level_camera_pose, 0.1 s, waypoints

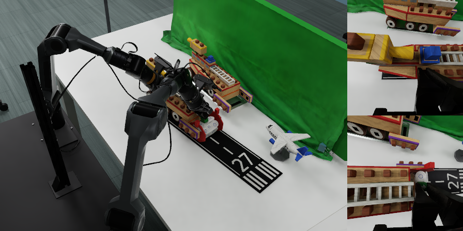R 108 898 1001, 41 89 19, 65 -15 -74, 20. L -32 885 1111, 43 82 38, 66 0 -76, 13. Camera 994, 0 67 74, 100 0 0
R527725500541589519565485426020 L492721528543582538566500424013

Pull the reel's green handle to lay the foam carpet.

R531725496541589517565484426000 L491721529543582538565501424000
